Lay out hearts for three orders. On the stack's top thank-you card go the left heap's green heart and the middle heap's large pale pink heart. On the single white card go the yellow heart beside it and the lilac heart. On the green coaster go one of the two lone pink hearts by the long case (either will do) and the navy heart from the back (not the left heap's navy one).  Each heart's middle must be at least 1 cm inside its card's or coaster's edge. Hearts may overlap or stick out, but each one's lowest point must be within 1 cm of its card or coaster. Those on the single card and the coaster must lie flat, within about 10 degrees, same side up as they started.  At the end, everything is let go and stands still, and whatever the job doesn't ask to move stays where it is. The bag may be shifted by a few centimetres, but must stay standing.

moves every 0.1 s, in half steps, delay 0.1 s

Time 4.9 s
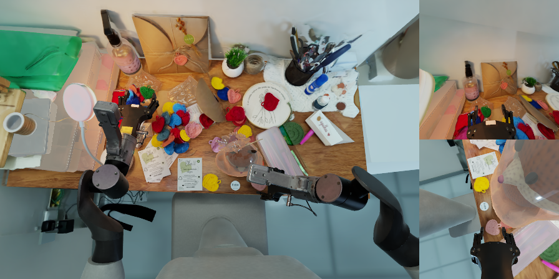C578 R539687256457590512526500597055e626625195 L451662319512529595599501487071e439652177

R498504498
hold
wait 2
R502504498500500500495
R504508498500500500495
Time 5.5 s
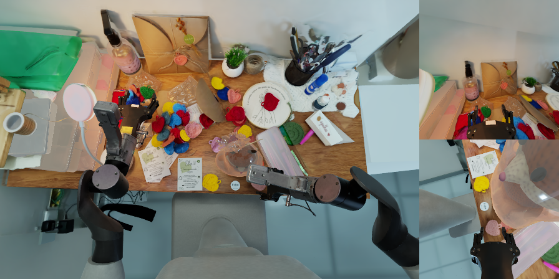C578 R539688256457590512526500597054e625625195 L451662319512529595599501487071e439652177

R504510500
R502508500
R500508500
R500508500
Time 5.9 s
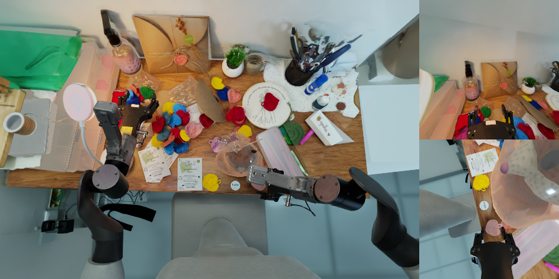C578 R540689256457590512526500597050e625625194 L451662319512529595599501487071e439652177

R500508500
R500508500
R500508500
R500500500
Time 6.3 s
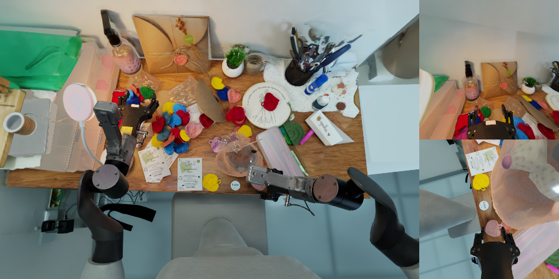C578 R539690256457590512525499597050e625626194 L451662319512529595599501487071e439652177

R500500500
R500498500
hold
hold
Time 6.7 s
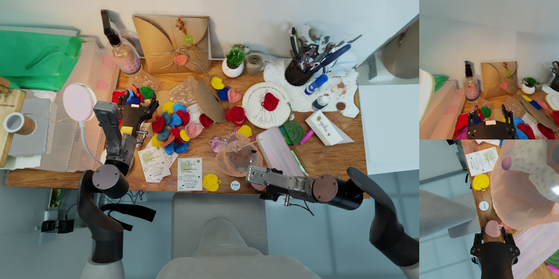C578 R539690256457590512526500597050e625626194 L451662319512529595599501487071e439652177

hold
R500498500500500500494
R500498500500500500494
R500500500500500500488
R500500500502500500488
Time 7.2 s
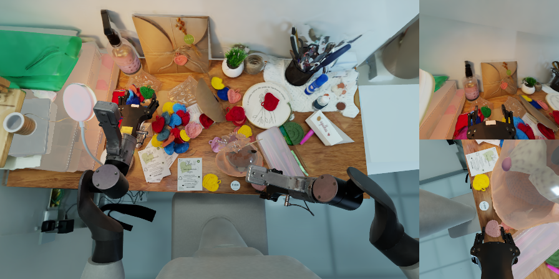C578 R539690256457590511526500597046e625626194 L451662319512529595599501487071e439652177

R500500502502500500488
R500500500500500500494
R500500500500500500494
R502470500502500508494
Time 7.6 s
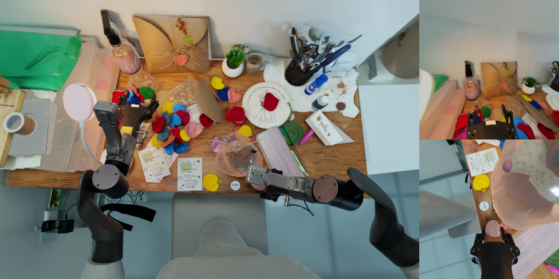C578 R539690256457590512526499597045e625625194 L451662319512529595599501487071e439652177

R504442500503500518504
R525438519503494514500
R544450536504490506500
R555468555504488498500
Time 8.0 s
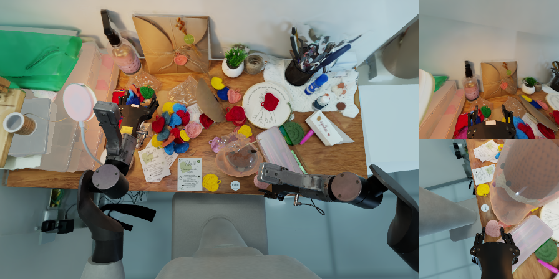C578 R542678259447584511521501598045e629620193 L451662319512529595599501487071e439652177

R557484559502488494500
R555488561500488494500
R551492561500488494500
R551494565500488494500
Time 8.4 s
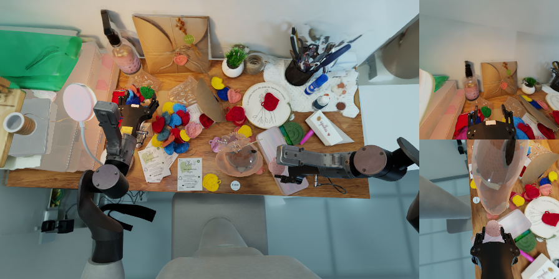C578 R552676269449586505512501599045e632615201 L451662319512529595599501487071e439652177

R549496566502488494500e507482556
R543504570502494494500e503486556
R541512570500498492500
R535514570500500494500
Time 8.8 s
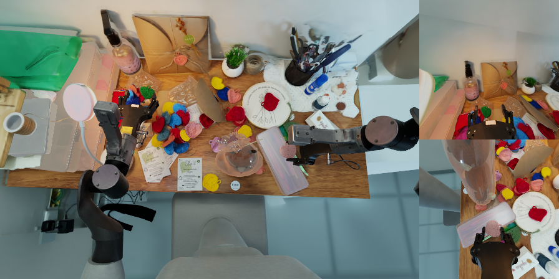C578 R560677280452588503507501600045e632614209 L451662319512529595599501487071e439652177

R523516563502500496500
R517518553e494496540
R512518541e498488536
R518514535500502496500
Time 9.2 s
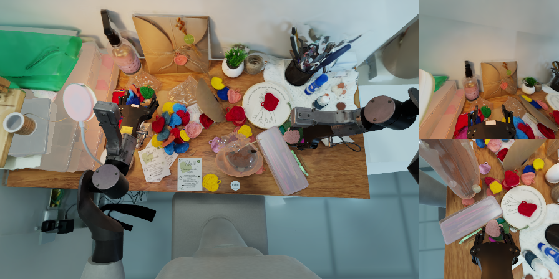C578 R565681292454589503506500600045e629616218 L451662319512529595599501487071e439652177

R513510525
R501512512
R500518504e503486512
R500518502e506480510
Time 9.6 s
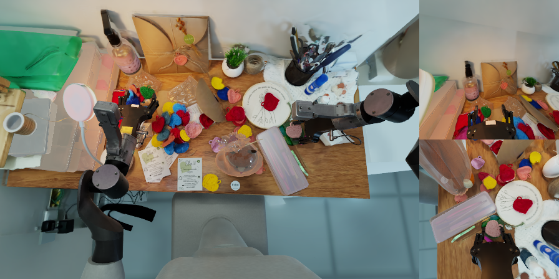C578 R566684295455589503507500600045e629616221 L451662319512529595599501487071e439652177

R508514502
R504512502
R502514502
R500514502
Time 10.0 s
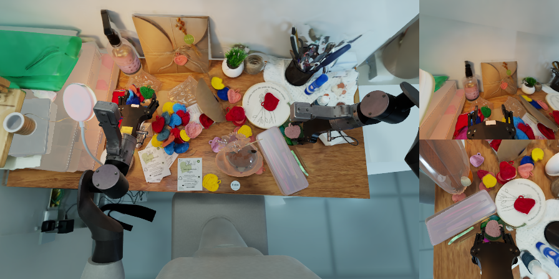C578 R567686296456590503507500600045e629614222 L451662319512529595599501487071e439652177

R500512500e504488508
R500508498e504486506
R506500500
hold
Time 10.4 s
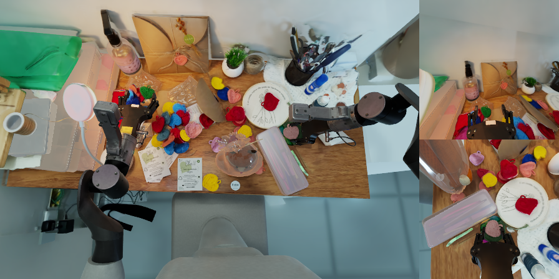C578 R566688295455589503507500600045e630613223 L451662319512529595599501487071e439652177

hold
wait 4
R500500500500500500514
R500500500500500500508
R500500500500500500505
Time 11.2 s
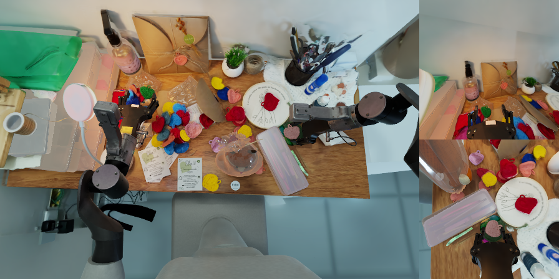C578 R567688295456590503507500600054e630613222 L451662319512529595599501487071e439652177

hold
hold
hold
R500462500
R498424502
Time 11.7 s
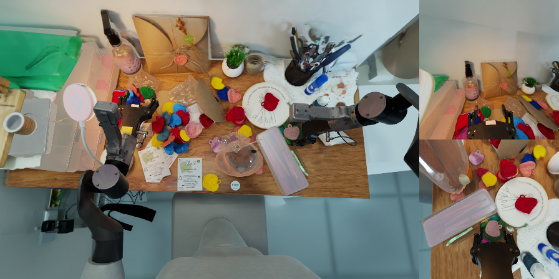C578 R567687295456590503507500600054e630613223 L451662319512529595599501487071e439652177

R475430517502502494500
R449456528501506488500
R433472525498504490500
R429480527500504490500e469500565
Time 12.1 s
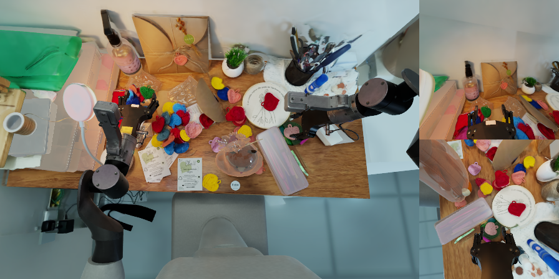C578 R562676298461592504511501599054e628611228 L451662319512529595599501487071e439652177

R429488529501506488500e465494570
R426488530501504488500
R451490522500502492500
R451494522498502494500
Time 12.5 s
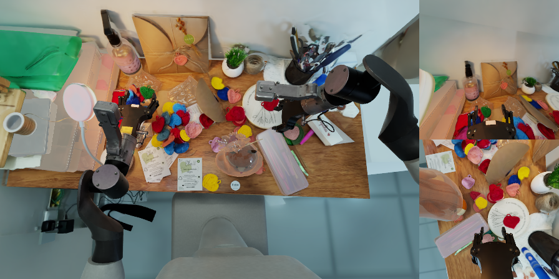C578 R549674303469595505515500599054e621612240 L451662319512529595599501487071e439652177

R444500531498506490500e455484564
R426498534499506488500e440478577
R457494526500502490500
R458498532
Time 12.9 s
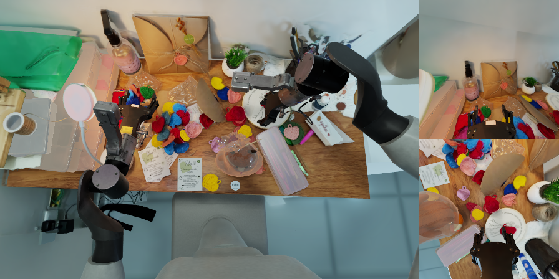C578 R538674308476597504519500598054e612610251 L451662319512529595599501487071e439652177

R454506542500502496500
R438508545e435482553
R457504528e458476538
R466504536500500496500
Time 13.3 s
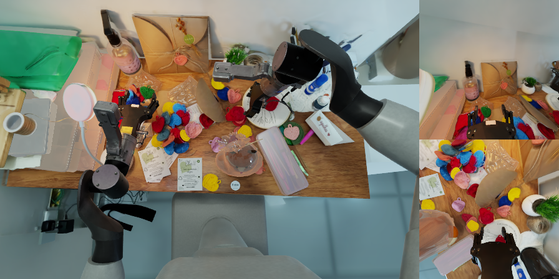C578 R528675316477597505520500598054e601608260 L451662319512529595599501487071e439652177

R456508544
R442508545500500496500
R460506530
R469514521498500496500
